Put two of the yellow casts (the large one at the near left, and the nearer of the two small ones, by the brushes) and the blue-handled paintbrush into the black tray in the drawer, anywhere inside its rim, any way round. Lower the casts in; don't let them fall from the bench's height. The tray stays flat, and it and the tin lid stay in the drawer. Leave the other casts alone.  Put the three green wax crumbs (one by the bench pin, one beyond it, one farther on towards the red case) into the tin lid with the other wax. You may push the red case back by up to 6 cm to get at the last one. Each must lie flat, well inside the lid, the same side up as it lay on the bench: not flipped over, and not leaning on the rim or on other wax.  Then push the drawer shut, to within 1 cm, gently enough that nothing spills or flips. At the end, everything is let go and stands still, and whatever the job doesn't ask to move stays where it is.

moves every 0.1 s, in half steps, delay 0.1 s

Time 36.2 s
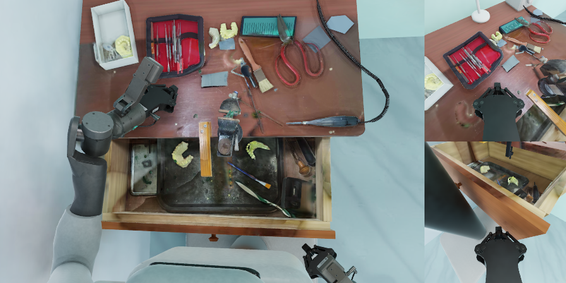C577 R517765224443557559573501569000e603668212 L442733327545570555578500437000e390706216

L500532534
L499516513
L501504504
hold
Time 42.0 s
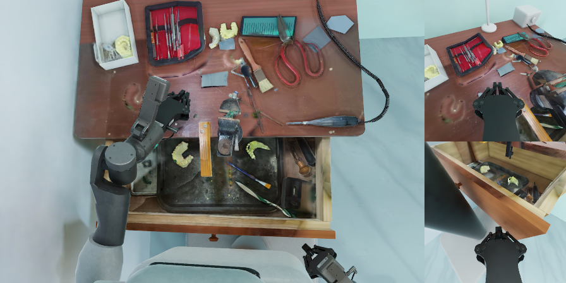C577 R517765224443557559573501569000e603668212 L448730319539557572588500453006e399707196

L441518390502506499500
L434524393501502502500
L433540403495496503500
L430558408489492505500
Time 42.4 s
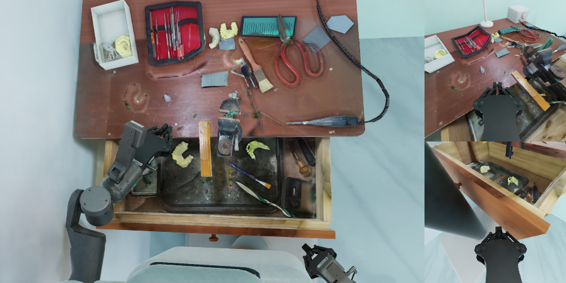C577 R517765224443557559573501569000e603668212 L436732298542554573586500450006e392694172

L437578435482486506500
L439602455474480509500
L447608484471478508500
L454612498471478504500
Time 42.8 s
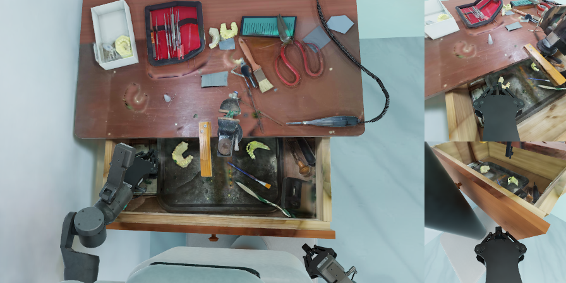C577 R517765224443557559573501569000e603668212 L424748287532565569591499459006e394687163

L458608513474480501500
L459610514474480499500
L470588514482486498500
L480568509487490499500
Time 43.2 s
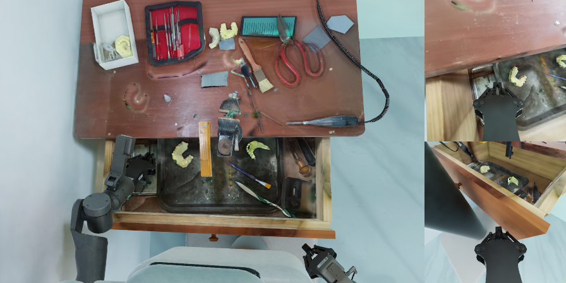C577 R517765224443557559573501569000e603668212 L415770288522577560596493473006e397695171

L489542505492494499500
L497526502
L500512500497500500506
L502506499497500500506
